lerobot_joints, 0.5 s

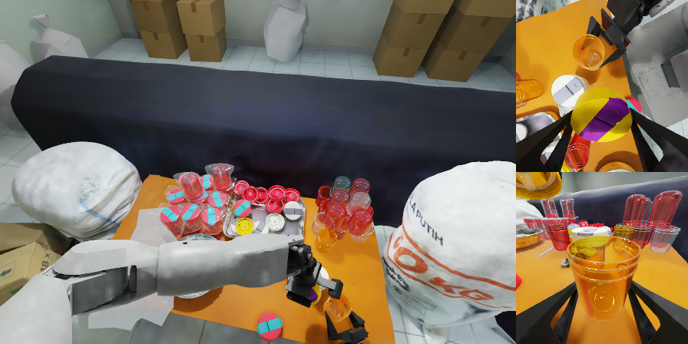R joints 30 -5 0 74 -3 41 17, 322 -204 55, 95 29 -10, 30 -95 1, 72. L joints 49 28 -94 -98 -2 39 52, 355 -88 193, -14 -26 -95, -89 45 1, 80. Torso joints -519. Base. Camera 158 60 965, 66 1 -75, 0 -100 0
{"right_j1.pos": 30.4, "right_j2.pos": -5.5, "right_j3.pos": 0.4, "right_j4.pos": 74.2, "right_j5.pos": -3.5, "right_j6.pos": 40.8, "right_j7.pos": 16.6, "right_grip.pos": 79, "left_j1.pos": 49.3, "left_j2.pos": 27.7, "left_j3.pos": -94.4, "left_j4.pos": -97.9, "left_j5.pos": -1.8, "left_j6.pos": 39.2, "left_j7.pos": 51.9, "left_grip.pos": 89, "t1.pos": -519.1, "forward.pos": 0.0, "left.pos": 0.0, "turn_left.pos": 0.0}

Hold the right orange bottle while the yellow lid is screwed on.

{"right_j1.pos": 31.5, "right_j2.pos": -1.8, "right_j3.pos": 1.0, "right_j4.pos": 73.5, "right_j5.pos": -0.1, "right_j6.pos": 42.9, "right_j7.pos": 13.2, "right_grip.pos": 34, "left_j1.pos": 45.9, "left_j2.pos": 24.3, "left_j3.pos": -93.3, "left_j4.pos": -95.9, "left_j5.pos": -7.1, "left_j6.pos": 40.7, "left_j7.pos": 53.6, "left_grip.pos": 44, "t1.pos": -519.1, "forward.pos": 0.0, "left.pos": 0.0, "turn_left.pos": 0.0}
